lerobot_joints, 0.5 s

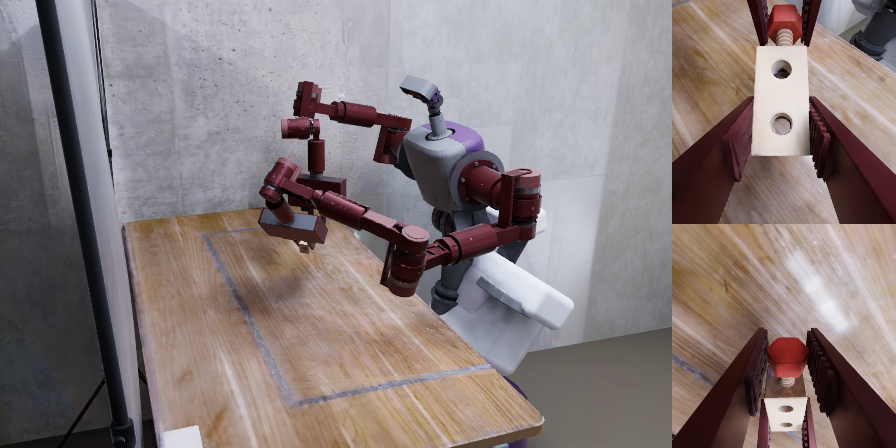R joints 30 97 7 -64 100 100 -154, 426 30 150, 0 0 -100, -74 68 0, 25. L joints -16 75 -16 -64 -128 94 77, 475 83 138, -47 -55 -69, -75 66 -1, 29. Camera 967 1679 804, -32 -88 -34, -94 34 0
{"right_j1.pos": 30.4, "right_j2.pos": 97.5, "right_j3.pos": 7.1, "right_j4.pos": -64.3, "right_j5.pos": 99.7, "right_j6.pos": 100.5, "right_j7.pos": -154.0, "right_grip.pos": 27, "left_j1.pos": -16.3, "left_j2.pos": 74.8, "left_j3.pos": -15.8, "left_j4.pos": -63.7, "left_j5.pos": -128.3, "left_j6.pos": 94.4, "left_j7.pos": 76.5, "left_grip.pos": 32}

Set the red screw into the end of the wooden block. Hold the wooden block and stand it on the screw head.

{"right_j1.pos": 29.2, "right_j2.pos": 98.0, "right_j3.pos": 8.8, "right_j4.pos": -63.7, "right_j5.pos": 97.4, "right_j6.pos": 101.5, "right_j7.pos": -153.9, "right_grip.pos": 0, "left_j1.pos": -16.3, "left_j2.pos": 74.7, "left_j3.pos": -15.9, "left_j4.pos": -64.0, "left_j5.pos": -128.2, "left_j6.pos": 94.1, "left_j7.pos": 76.3, "left_grip.pos": 0}
